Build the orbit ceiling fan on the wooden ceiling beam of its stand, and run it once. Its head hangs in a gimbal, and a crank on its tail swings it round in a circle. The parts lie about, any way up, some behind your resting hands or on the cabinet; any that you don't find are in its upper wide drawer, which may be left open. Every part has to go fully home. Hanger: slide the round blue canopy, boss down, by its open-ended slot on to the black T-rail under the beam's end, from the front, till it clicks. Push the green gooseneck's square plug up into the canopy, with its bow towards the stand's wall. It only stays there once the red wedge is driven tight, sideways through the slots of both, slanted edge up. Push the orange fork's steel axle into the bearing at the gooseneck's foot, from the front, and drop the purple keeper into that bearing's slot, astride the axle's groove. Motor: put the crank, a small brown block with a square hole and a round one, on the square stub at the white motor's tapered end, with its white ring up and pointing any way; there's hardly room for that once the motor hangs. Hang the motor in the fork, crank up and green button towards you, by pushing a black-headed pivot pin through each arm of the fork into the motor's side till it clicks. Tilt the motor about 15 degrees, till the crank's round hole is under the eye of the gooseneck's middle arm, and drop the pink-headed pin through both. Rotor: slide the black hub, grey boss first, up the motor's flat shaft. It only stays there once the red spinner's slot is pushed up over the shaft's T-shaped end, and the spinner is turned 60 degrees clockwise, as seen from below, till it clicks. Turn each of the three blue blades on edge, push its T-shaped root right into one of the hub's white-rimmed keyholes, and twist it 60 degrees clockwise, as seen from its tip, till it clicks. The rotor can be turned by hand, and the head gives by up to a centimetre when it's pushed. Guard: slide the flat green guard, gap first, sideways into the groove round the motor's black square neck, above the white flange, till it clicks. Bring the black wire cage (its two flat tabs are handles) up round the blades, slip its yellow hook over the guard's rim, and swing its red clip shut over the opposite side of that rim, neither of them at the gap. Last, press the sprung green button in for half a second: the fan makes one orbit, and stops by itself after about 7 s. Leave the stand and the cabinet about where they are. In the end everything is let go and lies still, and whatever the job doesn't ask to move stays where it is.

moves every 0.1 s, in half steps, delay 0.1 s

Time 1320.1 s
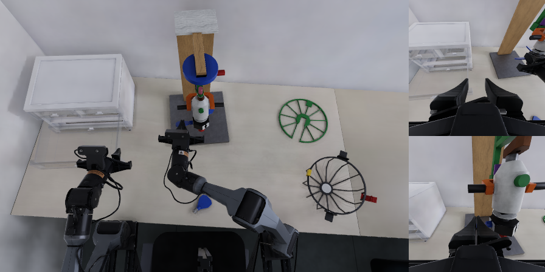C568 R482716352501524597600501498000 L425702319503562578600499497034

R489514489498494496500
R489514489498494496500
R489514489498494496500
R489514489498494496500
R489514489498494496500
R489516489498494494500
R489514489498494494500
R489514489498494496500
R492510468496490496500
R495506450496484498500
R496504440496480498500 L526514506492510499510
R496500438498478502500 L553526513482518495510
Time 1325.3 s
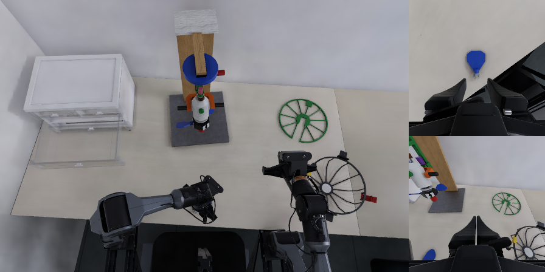C568 R566700315494560580600502506000 L498753279496600496569500428044

R516524475492506495500 L485508491495500508500
R515524477492506495500 L485508491495500508500
R515524477494506494500 L486508493495500508500
R513522477494504494500 L488506495496500506500
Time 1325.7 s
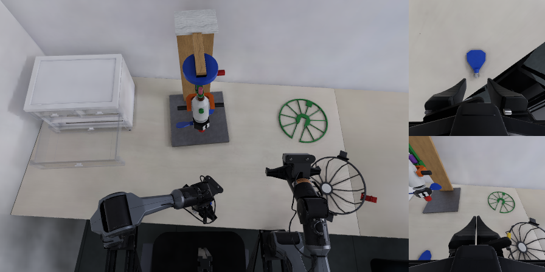C568 R570700313500560580600499501000 L497754278494600494569500428044

R505522480492500497500 L492502497
R501522484492498499500 L494502498
R497524486492498500500 L494502498
R497522488492498500500 L494502498
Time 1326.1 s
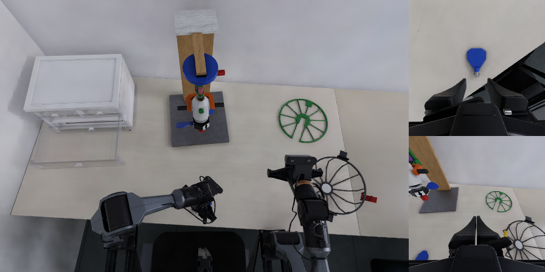C568 R571700313501560580600498500000 L497754278494600494569500428044

R495522486492498500500 L494502498
R495522486492498500500 L494502498
R495522488494498500500 L494502498
R495520488494498500500 L496502498
R495520488494498500500 L496502498
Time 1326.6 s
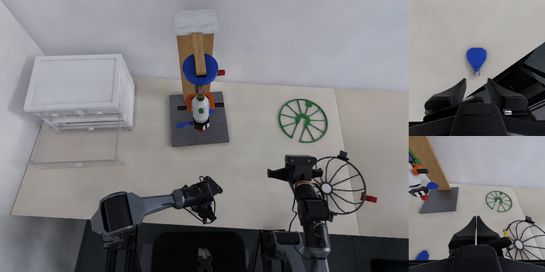C568 R571700312501560580600498500000 L496754278493600494569500428044

R495520488494498500500
R495520488494498500500
R495520488494498500500
R495518490494498500500
R498512492
R498506496
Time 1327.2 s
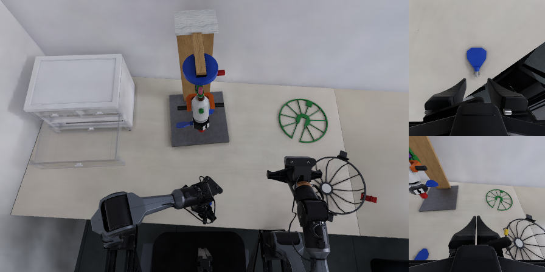C568 R571702311501562579600498500000 L496754278493600494569500428044

R498504496
R498504498
R498504498
R498504498
R498504498
R498504498
R498504498
R498504498
R498504498
R498504498
R498504498 L500518498
R498504498 L498538496500498502500
R498504498 L500550498
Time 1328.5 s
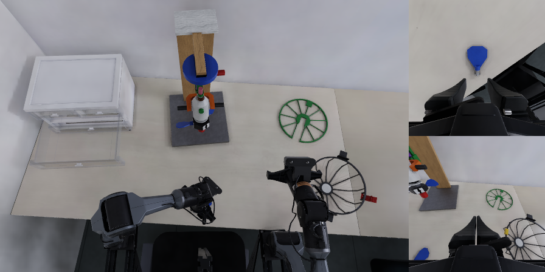C568 R571702311501562579600498500000 L495756278491599493569501428044

R498504498 L506550498
R498504498 L508534500
L508526500
L508524500
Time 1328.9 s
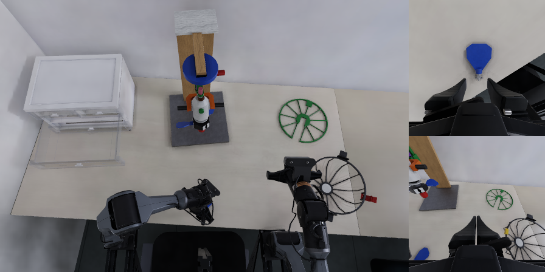C568 R570703311501562579600498501000 L494763277489599493570502428044

L508524500
L508518500
L508516500
L508516498
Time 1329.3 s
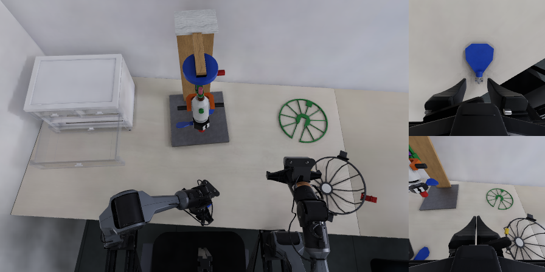C568 R570703311501562578600498501000 L494766277490599493570502428044

L508518498
L508520498
L508514500
L508508500
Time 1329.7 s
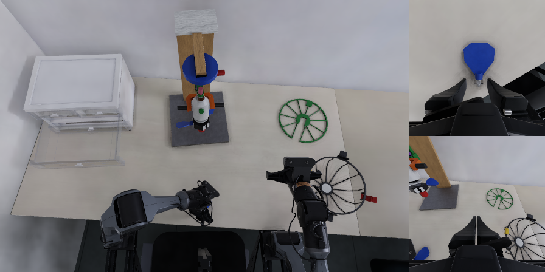C568 R570703311501562578600498501000 L494769277490599493570502428044

L508502500
L508502500
L508502500
L508502500
L508502500
L508502500
L506502500
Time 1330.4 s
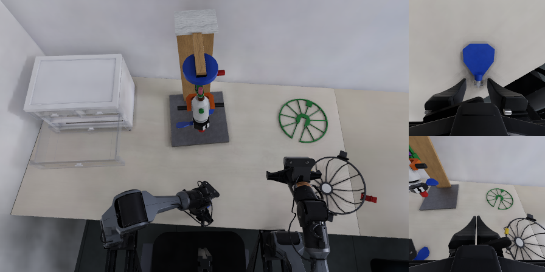C568 R570703311501562578600498501000 L494769277490599493570502428044

hold
hold
L500500500500498500460
L500500500500498500460
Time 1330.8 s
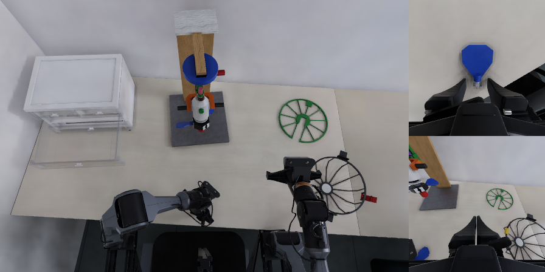C568 R570703311501562578600498501000 L494769277491599493570501428029

L500500500500498500472
L500500500500498500484
L500500500500498500484
L500500500500498500484
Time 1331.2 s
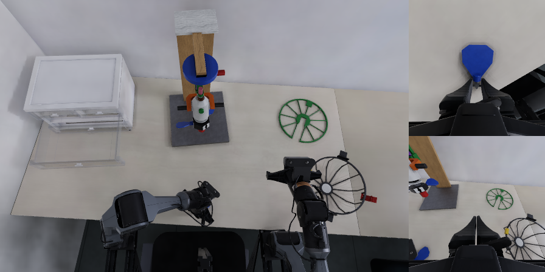C568 R570703311501562578600498501000 L495769277491599493570501429018

hold
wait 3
R492502529512500501524 L498482502
R486506557522502503524 L496464502
R482504571528504504515 L498456502502502500490
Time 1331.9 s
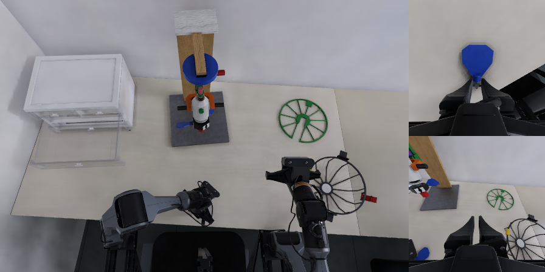C568 R569703313500559581600499501022 L494769277491599493570501429018

R464504570531496508500 L493448508506504500490
R444504564529486512500 L489448517510508497490
R437502552527482512500 L489452519512510497490
R428506539521476515500 L482456525516514499490
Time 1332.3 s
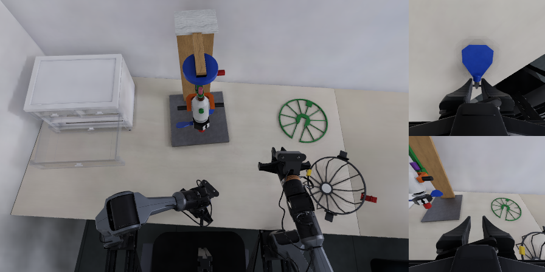C568 R564705322495548588600503504023 L493763277492600495570502428018

R418508527517472517500 L470460532520518501490
R423510519515474515500 L466466530520518501490
R420510509513472517500 L462468534524520500490
R416512503511472519500 L460468539528522500490
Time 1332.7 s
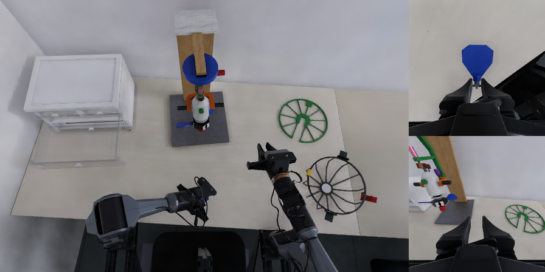C568 R550707326477538590597510520023 L489757282493600507563510423018

R422510499509474517500 L468470536526522498490
R421510491505472520500 L472470538528522498490
R419514485503470522500 L474468540530524496490
R427512483503472520500 L478470537526522496490
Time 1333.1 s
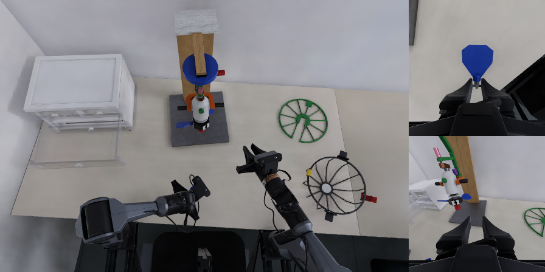C568 R539710325463533587593518533023 L483754286493598519554520418018

R426514475501470518500 L478466537528522494490
R426516467497468518500 L478464537528524494490
R434514468495472516500 L482468533526522496490
R433516460493470516500 L482466533528524496490
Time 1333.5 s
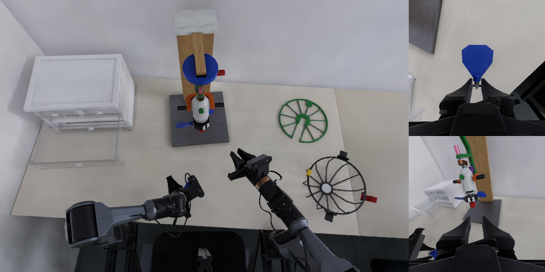C568 R528713321446529579584528547023 L479750292498594533545530416018

R431518452491468519500 L482464533530526496490
R441516458493472516500 L486468529526522494490
R443516449489470517500 L490466527526524494490
R442518443487468517500 L490464525528526494490
